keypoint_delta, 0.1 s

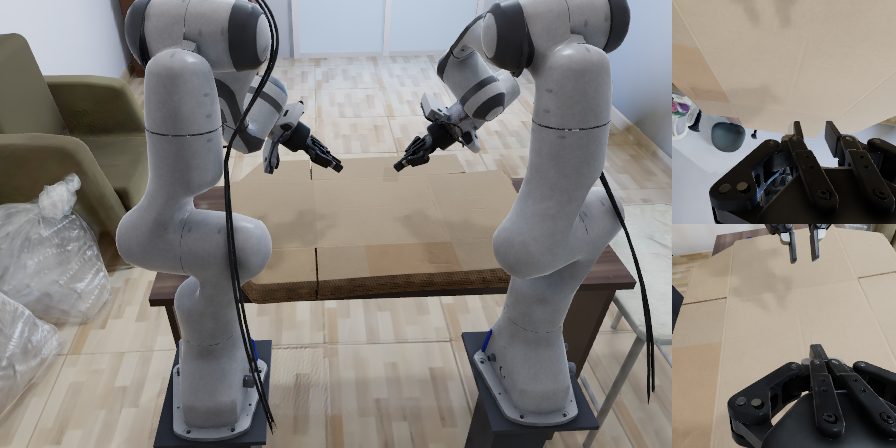R 165 714 1210, -75 66 -4, 3 10 99, 1. L 1 711 1211, 76 65 4, -15 11 98, 30. Camera 895, 0 60 80, 100 0 0

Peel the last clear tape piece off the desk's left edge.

R614525481470459519474465508 L391522466520469505531449521
